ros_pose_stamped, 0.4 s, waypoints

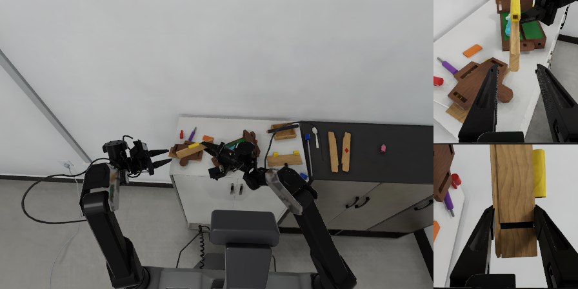R 444 112 132, 47 88 -5, -6 8 99, 38. L 394 252 137, 42 -89 -16, -90 -42 -5, 37. Camera -84 50 927, 56 2 -83, 3 -100 0
right_pose: {position: {x: 0.4443, y: 0.1119, z: 0.1319}, orientation: {x: 0.142, y: 0.709, z: 0.662, w: 0.197}}
right_gripper: {position: 0.0380}
left_pose: {position: {x: 0.3942, y: 0.2525, z: 0.1370}, orientation: {x: 0.635, y: -0.421, z: 0.556, w: 0.333}}
left_gripper: {position: 0.0367}

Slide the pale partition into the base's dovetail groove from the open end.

right_pose: {position: {x: 0.4435, y: 0.1254, z: 0.1321}, orientation: {x: 0.119, y: 0.717, z: 0.659, w: 0.195}}
right_gripper: {position: 0.0000}
left_pose: {position: {x: 0.3941, y: 0.2522, z: 0.1368}, orientation: {x: 0.635, y: -0.421, z: 0.555, w: 0.333}}
left_gripper: {position: 0.0364}
